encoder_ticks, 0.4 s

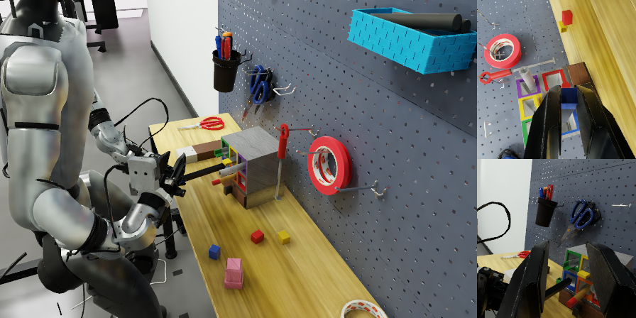R joints -5 -30 40 27 47 -70 48, 188 -66 198, 49 80 34, 83 -55 11, 31. L joints -5 33 -58 10 76 20 29, 202 24 73, 77 -61 -20, -6 25 -97, 12. Camera 162 -711 605, 20 81 -55, 97 -24 0
1991,1702,2504,2350,2586,1254,2595,31,1994,2423,1387,2167,2908,2271,2375,12

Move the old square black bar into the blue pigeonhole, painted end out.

1991,1702,2504,2350,2586,1254,2595,32,1969,2433,1399,2172,2881,2247,2356,0
